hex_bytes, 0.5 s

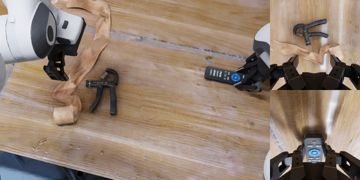R 325 1016 508, -45 89 12, -23 1 -97, 39. L -178 872 475, 17 99 -4, -23 0 -97, 70. Camera 1043, 0 91 42, 100 0 0

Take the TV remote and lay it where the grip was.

7FF7F8809800800800FFF8027FC8058008008002BF
